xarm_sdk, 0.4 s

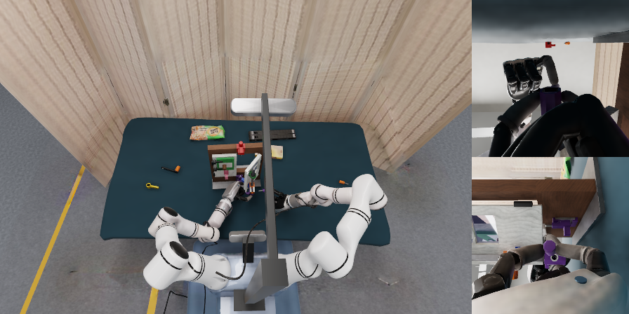R 380 -110 80, 58 82 1, 1 1 -100, 13, tips 14 97 113, 5 114 148, -8 78 94, -25 82 77, -43 76 77. L 375 -42 65, -1 -99 -10, 100 -2 3, 22, tips 18 96 115, 44 116 141, 34 75 79, 51 74 70, 61 80 51. Camera -129 49 1255, 51 -2 -86, -2 -100 0
right.set_servo_cartesian([379.9, -109.8, 79.5, -89.1, 0.1, -35.4])
right.set_gripper_position(108)
right.move_thumb(14.3, 96.6, 113.4)
right.move_index(4.5, 113.9, 148.0)
right.move_middle(-8.0, 77.6, 94.0)
right.move_ring(-24.7, 81.6, 77.4)
right.move_little(-43.2, 75.6, 77.3)
left.set_servo_cartesian([374.6, -41.7, 64.7, 164.3, 83.9, 73.4])
left.set_gripper_position(185)
left.move_thumb(18.0, 95.8, 114.6)
left.move_index(44.1, 115.7, 140.7)
left.move_middle(34.2, 75.4, 78.6)
left.move_ring(50.9, 74.3, 69.8)
left.move_little(60.9, 80.4, 51.1)

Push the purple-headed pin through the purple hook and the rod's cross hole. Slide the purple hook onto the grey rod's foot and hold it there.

right.set_servo_cartesian([377.3, -97.4, 76.1, -89.1, 0.7, -35.9])
right.set_gripper_position(0)
right.move_thumb(14.3, 96.5, 113.8)
right.move_index(4.5, 113.6, 147.9)
right.move_little(-43.2, 75.6, 77.1)
left.set_servo_cartesian([374.6, -41.7, 64.7, 164.3, 83.9, 73.5])
left.set_gripper_position(0)
left.move_thumb(18.1, 95.6, 115.2)
